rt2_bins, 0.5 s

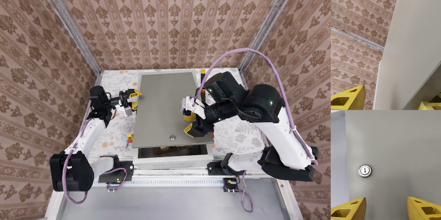R 98 -62 379, -2 68 -73, 99 -11 -12, 41. L 281 144 283, 25 -97 -4, -47 -8 -88, 43. Camera -108 3 845, 50 3 -87, 0 -100 -3

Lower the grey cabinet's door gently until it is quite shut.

0 118 134 128 130 131 145 144 128 128 128 128 128 128 140
